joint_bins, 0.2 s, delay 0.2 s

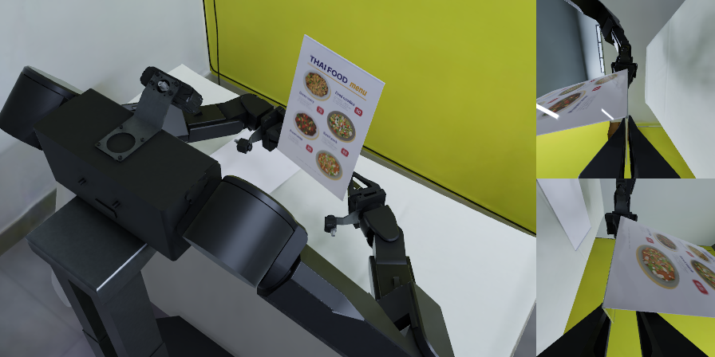R joints -21 45 53 -85 46 -25 -22, 440 -153 189, 56 83 3, -8 2 100, 30. L joints 38 -16 -46 53 -53 17 77, 465 11 177, -19 -98 0, 5 0 -100, 2. Camera -344 -506 1153, 53 39 -75, 60 -80 0

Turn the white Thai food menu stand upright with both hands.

133 133 126 127 126 123 126 113 128 128 128 129 128 128 128 0
